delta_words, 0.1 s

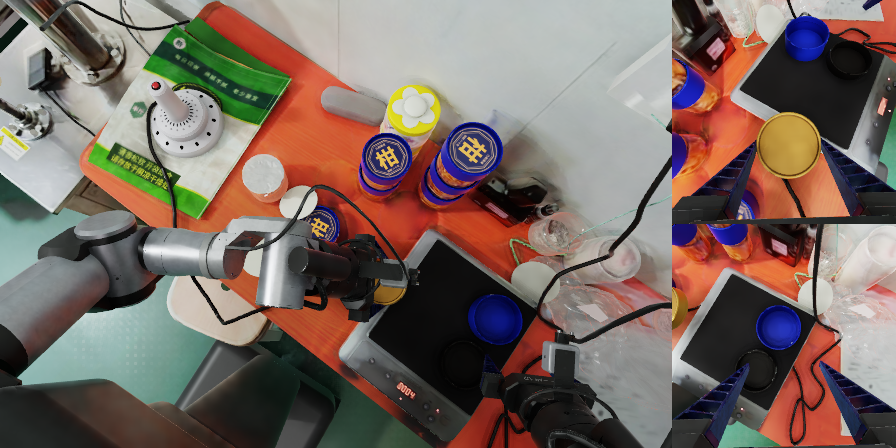R 320 732 -108, 5 88 47, 99 0 -11, 103. L 93 781 33, 62 78 -7, -9 -2 -100, 90. Camera 885, 0 98 18, 100 0 0

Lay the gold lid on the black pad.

R right 0 open 1 L right 20 near 29 cw 4 tipright 1 close 41
